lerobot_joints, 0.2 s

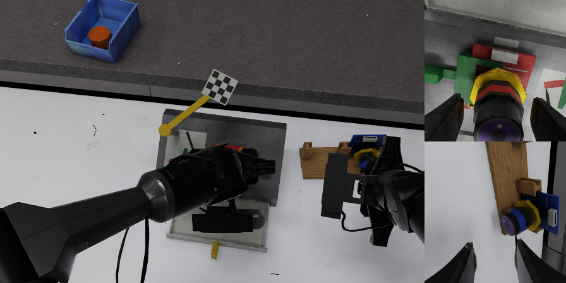R joints 12 100 -63 -16 24 -64, 429 -233 112, 58 1 -82, 82 2 58, 31. L joints -46 123 -96 31 48 104, 430 5 106, 57 2 -82, -13 99 -8, 55. Camera 18 -46 758, 57 10 -81, 18 -98 0
{"right_j1.pos": 11.5, "right_j2.pos": 99.8, "right_j3.pos": -63.1, "right_j4.pos": -15.8, "right_j5.pos": 23.9, "right_j6.pos": -64.0, "right_grip.pos": 31, "left_j1.pos": -45.7, "left_j2.pos": 123.1, "left_j3.pos": -95.8, "left_j4.pos": 31.4, "left_j5.pos": 47.6, "left_j6.pos": 104.5, "left_grip.pos": 55}

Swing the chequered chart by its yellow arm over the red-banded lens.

{"right_j1.pos": 11.5, "right_j2.pos": 99.8, "right_j3.pos": -63.1, "right_j4.pos": -15.8, "right_j5.pos": 23.9, "right_j6.pos": -64.0, "right_grip.pos": 30, "left_j1.pos": -47.4, "left_j2.pos": 119.6, "left_j3.pos": -94.5, "left_j4.pos": 30.5, "left_j5.pos": 51.8, "left_j6.pos": 104.5, "left_grip.pos": 56}
